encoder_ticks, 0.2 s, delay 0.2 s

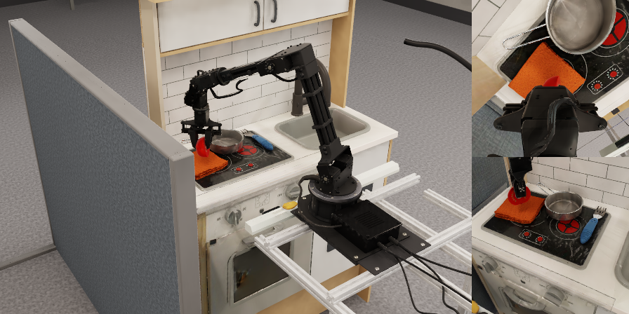R joints 22 23 3 0 65 63, 337 139 66, 0 -1 -100, -66 -75 0, 24. Camera -784 746 755, 73 -46 -50, -53 -84 -1
2304,2306,2077,2043,2792,2766,24

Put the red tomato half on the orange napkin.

2308,2328,2094,2043,2744,2771,13
